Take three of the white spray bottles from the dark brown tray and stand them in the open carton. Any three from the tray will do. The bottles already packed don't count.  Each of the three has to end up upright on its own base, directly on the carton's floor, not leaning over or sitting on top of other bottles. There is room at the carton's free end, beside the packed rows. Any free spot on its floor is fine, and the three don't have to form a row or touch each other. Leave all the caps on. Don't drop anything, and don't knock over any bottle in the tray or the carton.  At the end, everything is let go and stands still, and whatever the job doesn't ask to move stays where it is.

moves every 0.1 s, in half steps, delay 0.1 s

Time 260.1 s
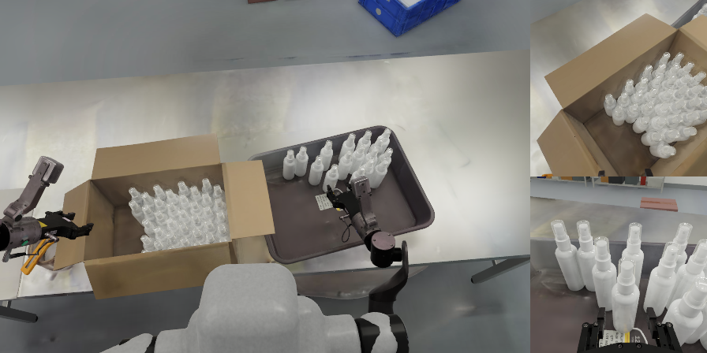C564 R553776377472538588595500531049e571778244 L391723329524586545588500453049e379687225

R491504502 Le504490499
R498500501 Le504490499
hold
hold
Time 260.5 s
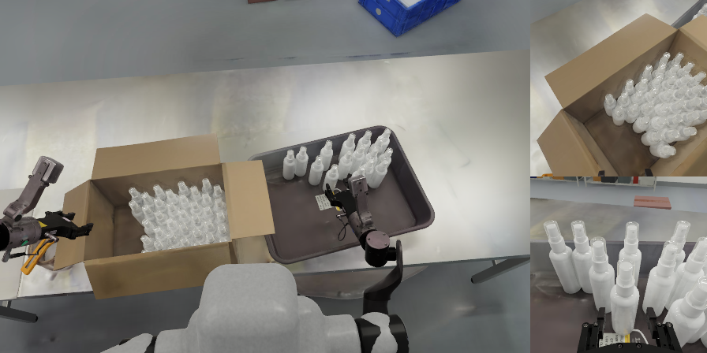C564 R552777378474539588596500528049e568779245 L391723329524586545588500453049e379686225

hold
hold
hold
hold
hold
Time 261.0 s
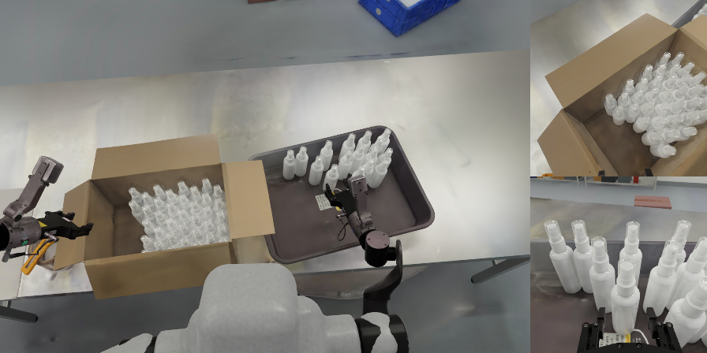C564 R552777378474539588596500528049e568779245 L391723329524586545588500453049e379686225

R496512516
R490524532
R489524536
R490520532
R492512523
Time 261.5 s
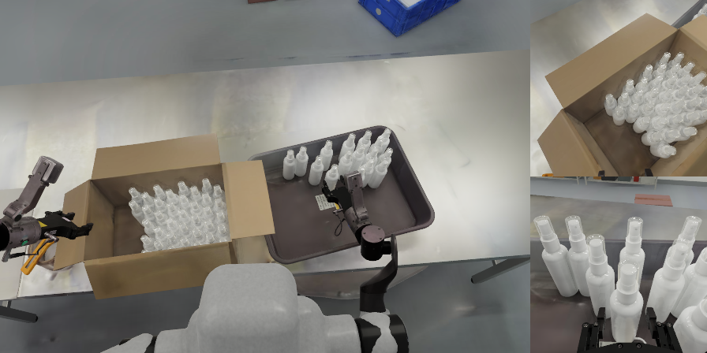C564 R550782383474539588596500528049e568780249 L391723329524586545588500453049e379686225

R494508517
R498502508502500500460
R500498502502500500460
R500498500500500500462
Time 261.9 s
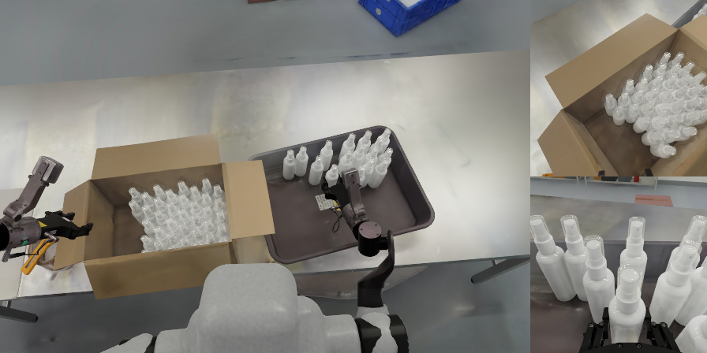C564 R549783386474539588596500529038e567781252 L391723329524586545588500453049e379686225

R500498500500500500462e509498498
R500498498500500500462e509498498
hold
hold
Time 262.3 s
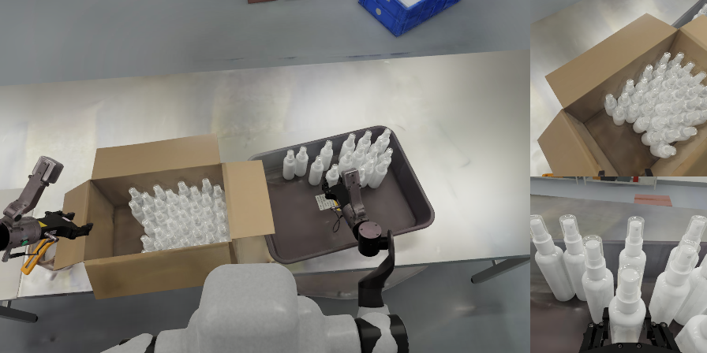C564 R550783386474539588596500528038e568781251 L391723329524586545588500453049e379686225

hold
hold
hold
hold
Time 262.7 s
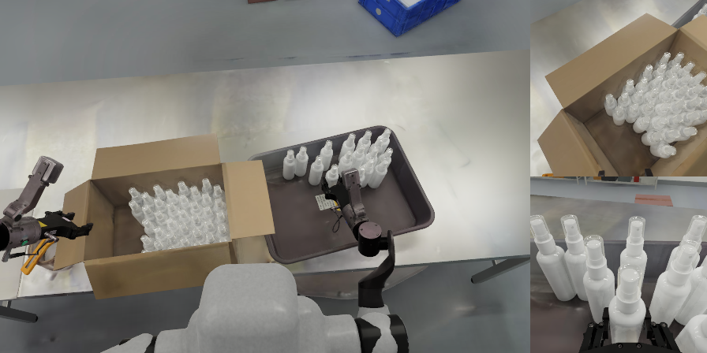C564 R549783386474539588596500529038e569780251 L391723329524586545588500453049e379686225

hold
R495472488500488500490 L515502508498508501500
R490444475500476500490 L530502514498514501500
R490406466502464499490 L544504522498520501500
R484386459504454499490 L551506525496522501500
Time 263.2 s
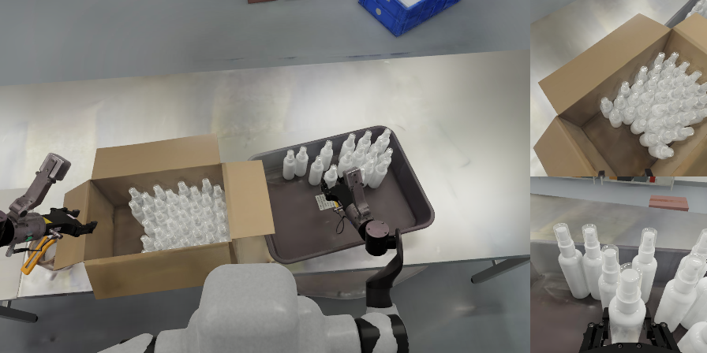C564 R546776382461540583591502541038e575778253 L395723331525587542585500448049e378685228

R474372464507452498490 L555506528496522501500e494478546
R463372468507452496490 L555506528498522501500e499472545
R444374477509454498490 L551508525498518501500
R432382485509458498490 L553506526498516501500
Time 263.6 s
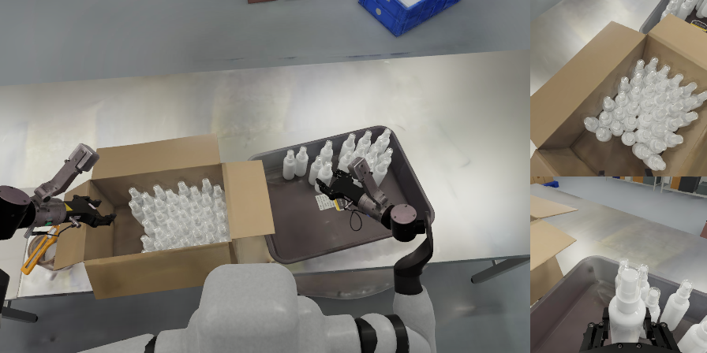C564 R537752373434538565570501571038e592771266 L406723337531588537576500435049e377681237

R412394496508464500490 L555506528498514500500
R400404505510468501490 L555506528498512500500
R384420516512474503490e483464613 L553506526498508500500
R378432525512480503490e464468610 L551506525500506500500
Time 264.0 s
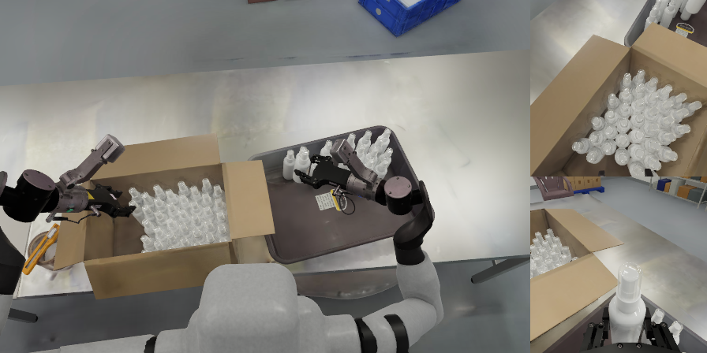C564 R518732372419534548550497586038e595764287 L417724343534588533570500429049e376679246

R373448529510484502490 L548506523
R367452534510488502490 L546508520500500498500
R365462529509486498490 L539506516
R362466523509484496490 L533506515500498498500
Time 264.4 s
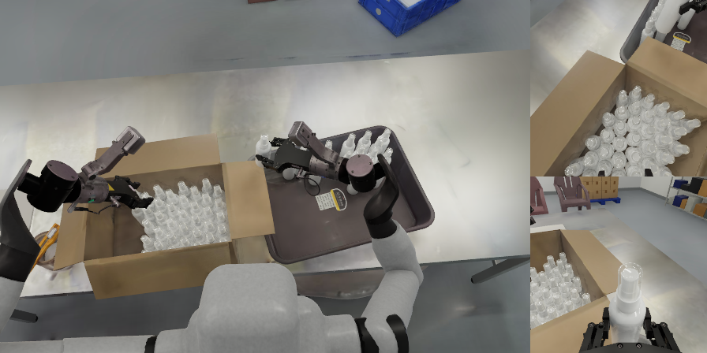C564 R493723378414531541541493591038e584759307 L426724348536587534569500428049e377676252

R363478512511480490490 L526504511502496499500e496506516
R363488502512476486490 L519504505
R384506485512474478490e459428562 L512504501
R404520471511472472490e472422553 L504504501
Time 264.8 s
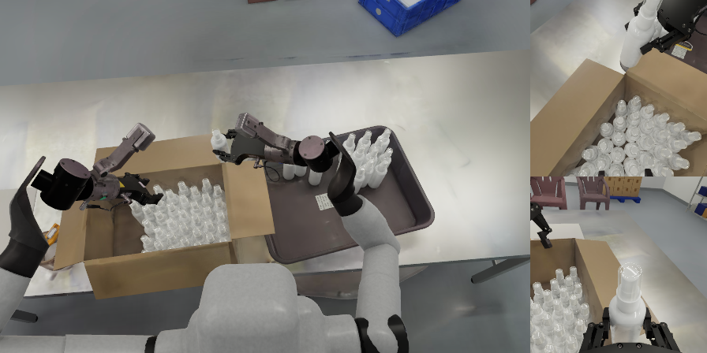C564 R465720379411535530526484595038e570749322 L431724351536586536571500429049e377676255

R417536452511472464490
R421546438513472458490
R423544431511476466490
R426536436508484475490
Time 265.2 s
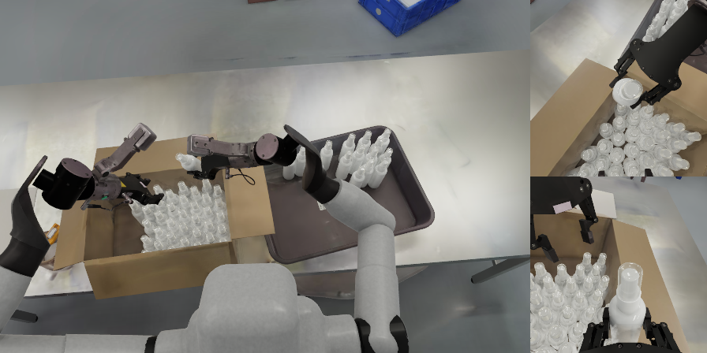C564 R448729368418556515500474597038e563736331 L431725351536586536571500429049e377676256

R436530442504490484490
R445520449504494491490
R459514465
R466508471
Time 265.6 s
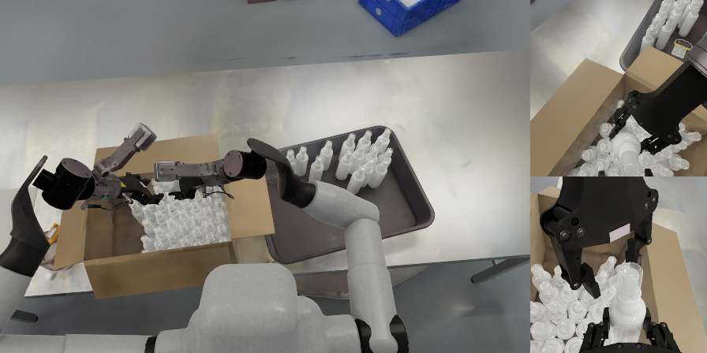C564 R436735356424563511491472596038e554732333 L431725351536586536571500429049e377676256

R483504487
R493502496e500494502
hold
hold
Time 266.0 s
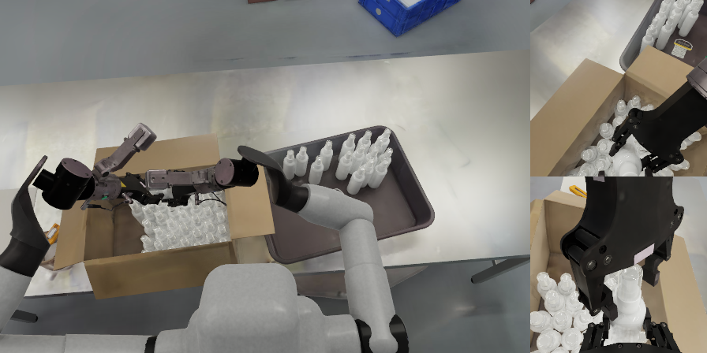C564 R433736353424564511491472596038e551732333 L431725351536586536571500429049e377676256

R501498502
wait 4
L505500497500500498490
L511500497500500498490
L507498498500500500460
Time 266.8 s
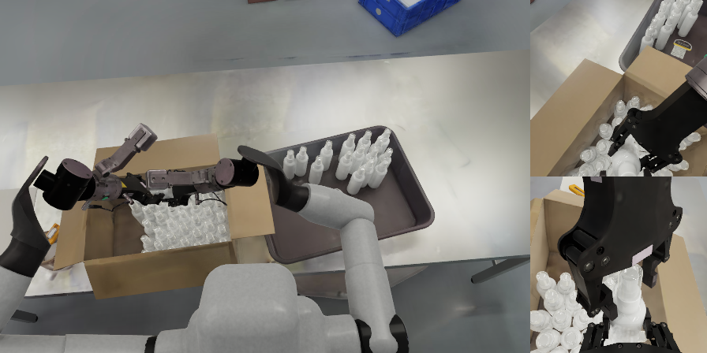C564 R433736354424564512491472595038e552732333 L432725350536586536571500429043e377676256

L500500498500500500460
L500500500500498500473
L500500500500498500479
L499500498500500500479
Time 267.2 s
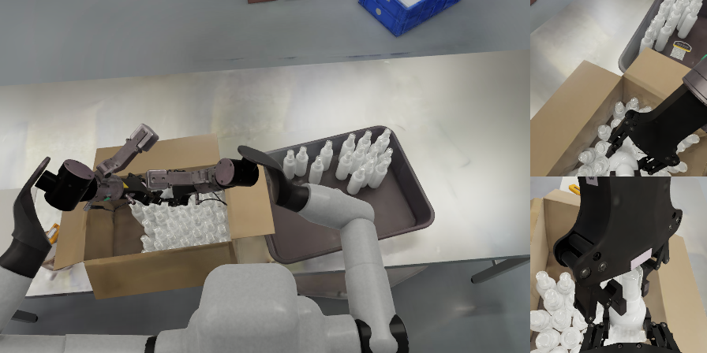C564 R433736354424564512491472595038e552732333 L433725350536586536571500429022e377676255

L499500498500500500479
hold
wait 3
R502498500500500500515
R504498501500500500515
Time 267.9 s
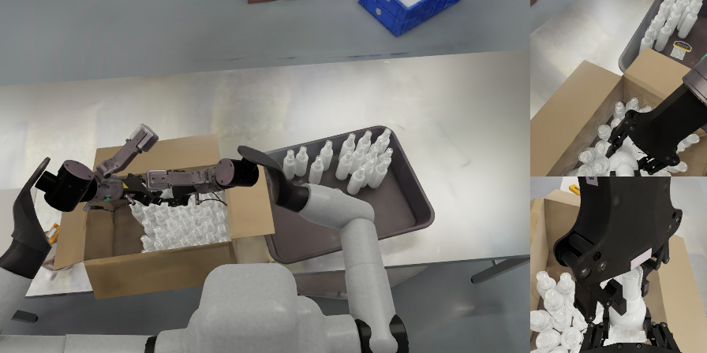C564 R433736353424564512491471595038e552732333 L433725350536586536571500429022e377676255

R529488501498500501513 L480498497
R552478499 L460494494502496499490
R588474502496502509500 L427490486503492495490
R615474503492504516500 L405488478503492495490
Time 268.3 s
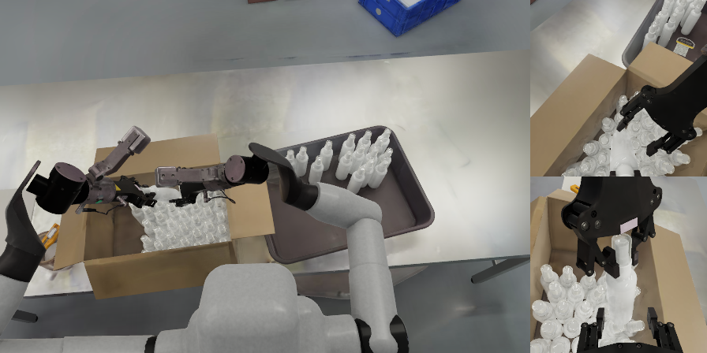C564 R441732354422562511491472596052e559733332 L426725348535586537572500431022e376679252

R633488505485506525500e634554445 L397494476503490497490e492532442
R637496506483506533500e638566420 L397498474502492499490e507506440
R642512511480508536500 L405516469497498505490
R640522509477510540500 L415530468491500510490
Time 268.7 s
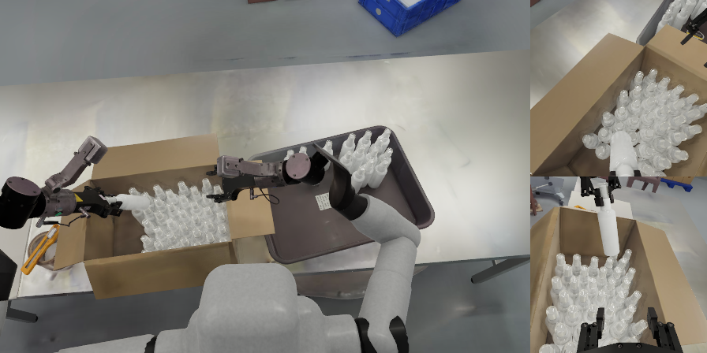C564 R466728355411545509499480598052e583742320 L406726343535586538575499433022e374685242

R639532515478518536500 L443550465483506516490
R638538519480522530500 L465564466478512521490
R635546522484528523500 L488582468473516524490
R633552528486534515500e549520366 L500592469473518526490
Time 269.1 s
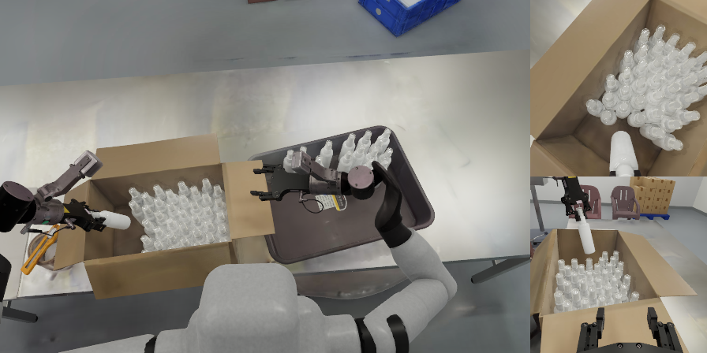C564 R494731359404522516515493599052e602753294 L396737336525594525571500429022e376680241

R628558531488540507500e532514376 L504590474480516524490
R625558536491544502500 L503584480483514518490
R618566538491546496500 L503574486488510514490
R613572543490546491500 L503568488492506508490e486526523
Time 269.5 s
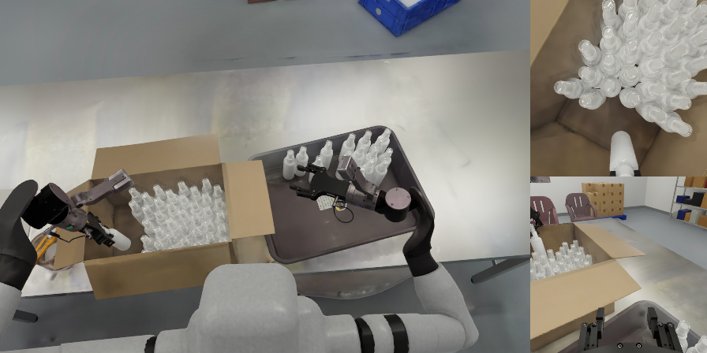C564 R521741367412519543544500590052e609755271 L396755331512599510563500423022e376678248

R597586548490538489500 L504558493495504505490e483532516
R584596550488534489500 L505550497
R559598550488524489500 L502540499
R536596544488512491500 L501534496498502501490
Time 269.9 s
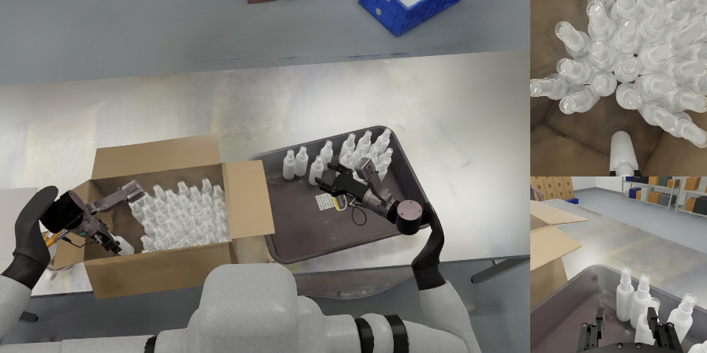C564 R540758378429529564567500575052e609756261 L396766330508599507562500421022e374683251

R517582537490504491500 L500524498
R507570531494500492500e489514528 L502516500
R500552523495498495500e488514524 L500506502
R496540517
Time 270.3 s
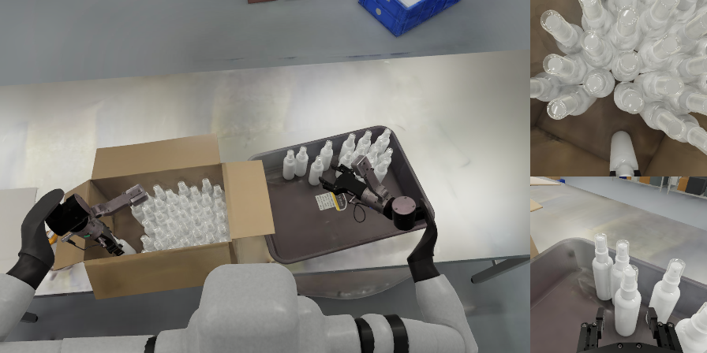C564 R544773385433537564569500572052e608757265 L396771330508600506561500421022e373685252

R496520509 Le497510497
R496508501 Le497510497
R499502498
R499504498
